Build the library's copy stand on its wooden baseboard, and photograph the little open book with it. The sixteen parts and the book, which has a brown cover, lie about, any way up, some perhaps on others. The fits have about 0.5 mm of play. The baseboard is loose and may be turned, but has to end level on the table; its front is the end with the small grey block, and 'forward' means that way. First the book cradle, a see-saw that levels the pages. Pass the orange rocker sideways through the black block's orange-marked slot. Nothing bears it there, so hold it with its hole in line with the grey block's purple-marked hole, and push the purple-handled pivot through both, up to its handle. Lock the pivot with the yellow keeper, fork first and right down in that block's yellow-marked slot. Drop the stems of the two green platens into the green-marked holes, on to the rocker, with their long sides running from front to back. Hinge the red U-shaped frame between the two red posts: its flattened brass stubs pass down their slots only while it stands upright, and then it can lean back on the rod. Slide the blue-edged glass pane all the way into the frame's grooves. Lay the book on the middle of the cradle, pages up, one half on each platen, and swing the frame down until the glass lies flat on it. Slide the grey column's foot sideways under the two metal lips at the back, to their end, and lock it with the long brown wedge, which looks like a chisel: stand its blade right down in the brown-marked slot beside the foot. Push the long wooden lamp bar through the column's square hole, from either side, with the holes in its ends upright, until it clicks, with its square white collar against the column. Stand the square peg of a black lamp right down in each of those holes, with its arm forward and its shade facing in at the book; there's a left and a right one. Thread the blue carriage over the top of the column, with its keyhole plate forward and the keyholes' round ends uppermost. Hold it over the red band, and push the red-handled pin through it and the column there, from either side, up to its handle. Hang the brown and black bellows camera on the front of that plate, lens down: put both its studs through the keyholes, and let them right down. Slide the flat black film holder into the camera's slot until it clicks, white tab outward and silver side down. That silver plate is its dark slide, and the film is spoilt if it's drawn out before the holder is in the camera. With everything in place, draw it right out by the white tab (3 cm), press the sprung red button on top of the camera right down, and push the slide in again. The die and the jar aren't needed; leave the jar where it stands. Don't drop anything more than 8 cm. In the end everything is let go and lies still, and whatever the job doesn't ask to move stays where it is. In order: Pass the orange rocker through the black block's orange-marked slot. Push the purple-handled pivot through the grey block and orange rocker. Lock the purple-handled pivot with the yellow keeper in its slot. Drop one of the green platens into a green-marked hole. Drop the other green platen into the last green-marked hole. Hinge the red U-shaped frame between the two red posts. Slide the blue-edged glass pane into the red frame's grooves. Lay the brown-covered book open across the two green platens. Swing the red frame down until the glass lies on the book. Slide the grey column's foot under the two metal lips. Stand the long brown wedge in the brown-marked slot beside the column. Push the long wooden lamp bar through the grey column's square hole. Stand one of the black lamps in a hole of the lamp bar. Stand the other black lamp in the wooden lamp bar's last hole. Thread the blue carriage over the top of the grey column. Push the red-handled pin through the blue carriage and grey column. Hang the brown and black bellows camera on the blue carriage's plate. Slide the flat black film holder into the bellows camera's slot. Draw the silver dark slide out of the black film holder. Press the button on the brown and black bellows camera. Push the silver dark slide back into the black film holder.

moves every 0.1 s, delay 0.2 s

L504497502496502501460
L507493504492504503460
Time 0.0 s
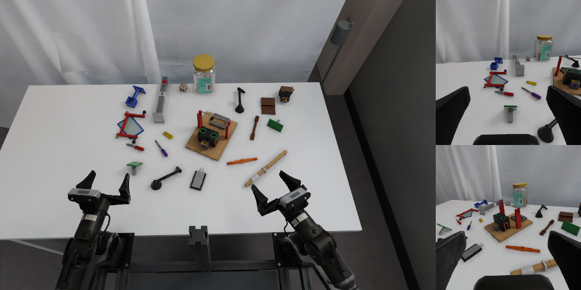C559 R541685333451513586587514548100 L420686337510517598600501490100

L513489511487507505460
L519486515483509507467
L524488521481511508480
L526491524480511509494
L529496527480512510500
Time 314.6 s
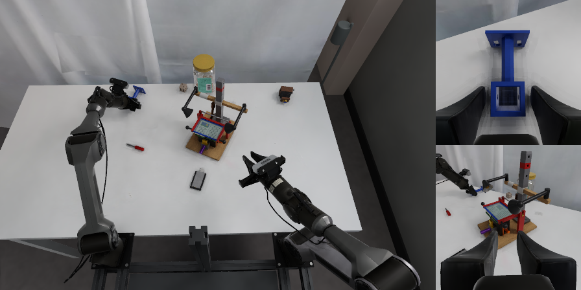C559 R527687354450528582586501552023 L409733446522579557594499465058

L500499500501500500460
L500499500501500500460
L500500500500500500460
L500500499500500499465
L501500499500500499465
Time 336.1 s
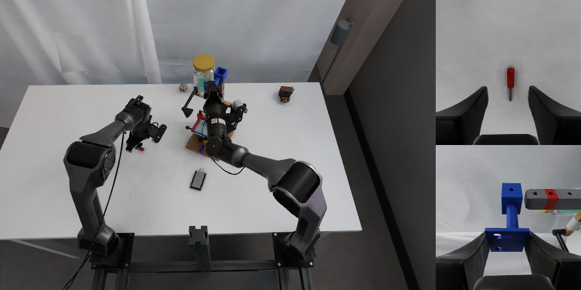C559 R500661404491499600499600501042 L430723386477597506465498406052

L499501498
hold
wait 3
L499508500501500500483
L497516500502500500483
L498514501502500500492
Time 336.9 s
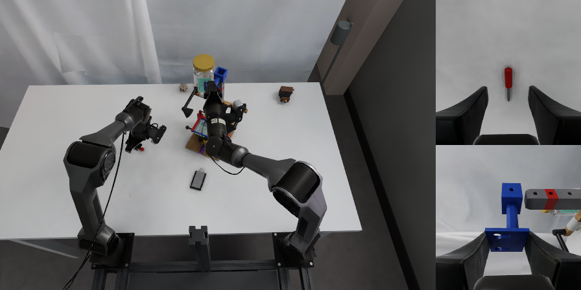C559 R500661404491499600499600501042 L429723385476597505465496407048

L498514503
L498512504503499500500
L498513503503498500500
L498511503
L498509503
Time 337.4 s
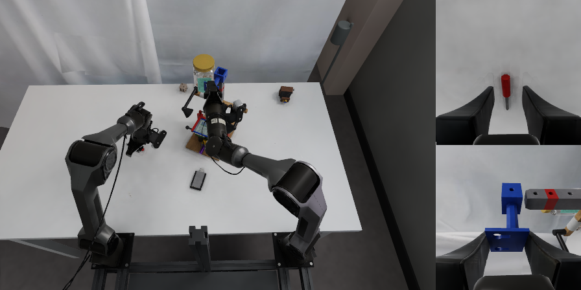C559 R500661404491499600499600501042 L428729385475597507463497407036

L498508503
L497508502
L497509502
L498508502
L498504502
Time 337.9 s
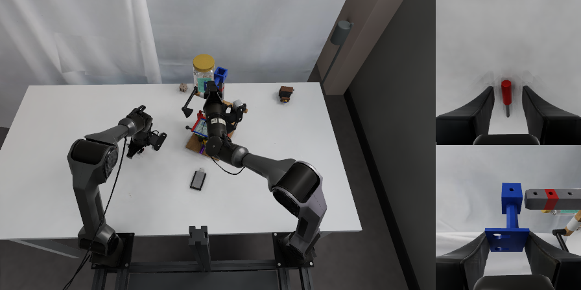C559 R500661404491499600499600501042 L428733385475597507463498407036

L499501502
hold
hold
hold
hold
hold
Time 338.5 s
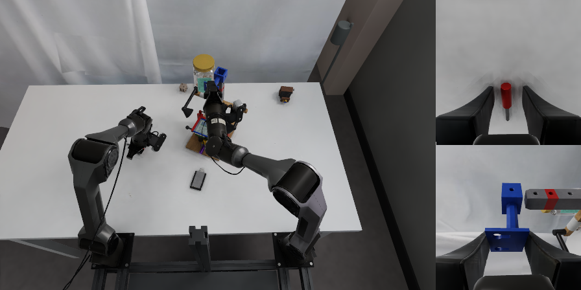C559 R500661404491499600499600501042 L427735385475597508464498407036

L500500501500500499465
L500500501500500500465
L500500500500500500481
L501500500500501500489
L501500500500501500489
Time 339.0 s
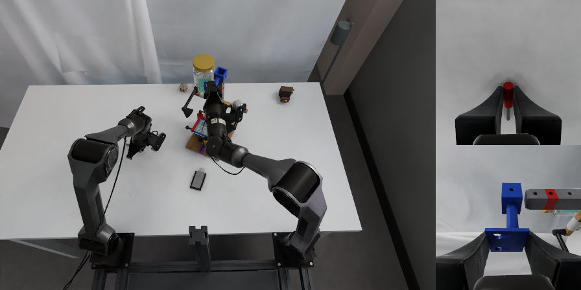C559 R500661404491499600499600501042 L427735386475597508465498406012

L501500500500500500489
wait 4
L500492501
L500485501
L500472501
L500462500
L501464491
L501473485500499498490
L501482482500498498490
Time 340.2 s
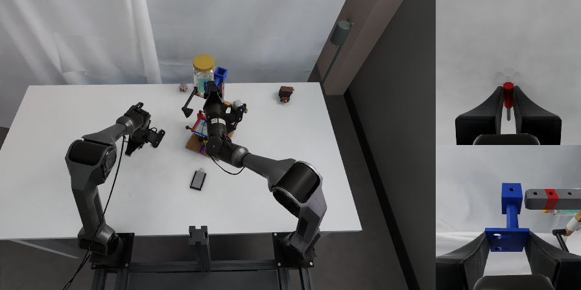C559 R500661404491499600499600501042 L426728386474596508465499407012

L501489481
L501491483498498499490
L502492485
L503492486
L503492486499498499490
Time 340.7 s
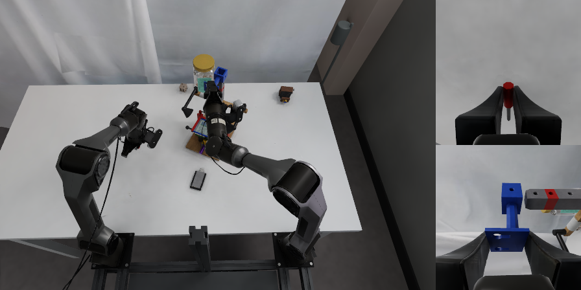C559 R500661404491499600499600501042 L426723382476597509466500406012

L503492486
L503493488
L502494491
L502495493
L502496494
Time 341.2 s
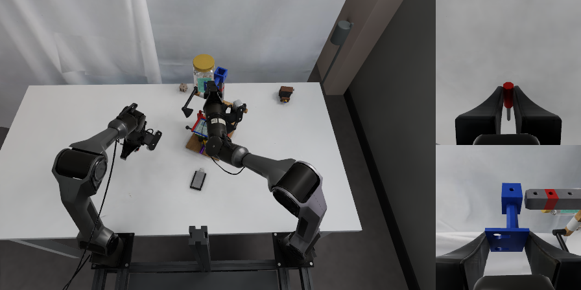C559 R500661404491499600499600501042 L426721379476597508466500406012

L502496494
L502496494
L502497495
L502498497
hold
